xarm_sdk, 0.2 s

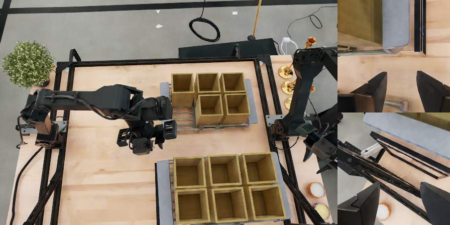R -175 -419 292, -46 26 -85, 81 52 -28, 40. L -97 37 259, -35 -32 -88, -2 94 -33, 29. Camera -288 1 1034, 36 -1 -93, -4 -100 0
right.set_servo_cartesian([-174.8, -418.5, 292.1, -161.5, -26.9, 114.1])
right.set_gripper_position(424)
left.set_servo_cartesian([-96.9, 36.6, 258.8, -159.4, -19.5, 173.8])
left.set_gripper_position(311)

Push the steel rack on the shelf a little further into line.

right.set_servo_cartesian([-174.7, -418.4, 292.1, -161.5, -27.0, 114.0])
right.set_gripper_position(426)
left.set_servo_cartesian([-95.1, 52.0, 283.2, -158.8, -19.5, 173.6])
left.set_gripper_position(426)
